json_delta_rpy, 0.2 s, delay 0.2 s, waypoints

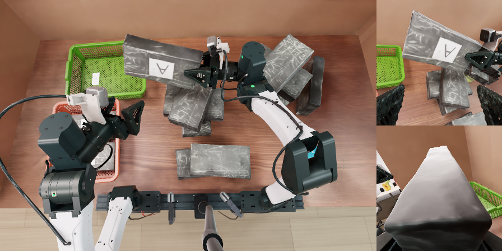R 383 36 335, 12 99 -2, 94 -12 -32, 48. L 243 197 397, 85 -40 -35, -28 -90 33, 88. Camera 15 26 913, 31 2 -95, 0 -100 -2

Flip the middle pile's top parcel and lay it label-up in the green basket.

{"right": {"position": {"x": -10.0, "y": 0.7, "z": 13.8}, "rotation": {"roll": 7.1, "pitch": 43.9, "yaw": 4.8}, "grip": 0.04}, "left": {"position": {"x": 6.8, "y": -2.1, "z": 5.7}, "rotation": {"roll": 10.8, "pitch": -12.2, "yaw": -4.2}}}
